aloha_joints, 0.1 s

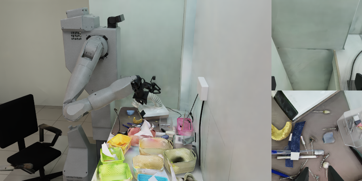R joints 19 -37 -2 137 33 -44 83, 346 -200 200, 24 42 -87, 95 -30 12, 22. L joints -31 3 3 -125 4 25 1, 444 244 134, 93 -1 -36, 0 -100 2, 89. Camera 461 -1812 883, -10 93 -34, 99 11 0
[-0.542, 0.047, 0.050, -2.179, 0.071, 0.438, 0.023, 0.99, 0.335, -0.644, -0.031, 2.394, 0.568, -0.776, 1.454, 0.24]

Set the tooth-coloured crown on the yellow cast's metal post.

[-0.542, 0.047, 0.050, -2.179, 0.071, 0.438, 0.023, 0.99, 0.287, -0.710, 0.000, 2.397, 0.552, -0.773, 1.524, 0.21]
